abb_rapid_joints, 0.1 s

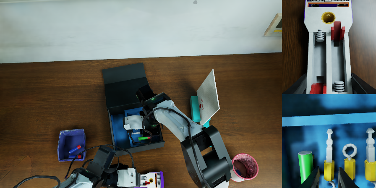R joints 27 128 95 -54 -13 -68, 371 -17 33, -5 24 -97, 99 10 -3, 21. L joints -29 89 27 -7 33 56, 185 40 20, -2 -63 -77, -100 1 1, 44. Camera 60 -7 941, 47 0 -88, -3 -100 -1
T_ROB_R: MoveAbsJ [26.9,127.6,94.8,-53.7,-13.4,-68.2], vmax, fine, tool0;
T_ROB_R: g_MoveTo 21.5;
T_ROB_L: MoveAbsJ [-28.8,89.4,27.1,-6.5,33.4,55.7], vmax, fine, tool0;
T_ROB_L: g_MoveTo 43.9;

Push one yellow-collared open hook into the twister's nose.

T_ROB_R: MoveAbsJ [26.8,127.2,94.1,-52.7,-13.6,-68.5], vmax, fine, tool0;
T_ROB_R: g_MoveTo 0.0;
T_ROB_L: g_MoveTo 29.8;
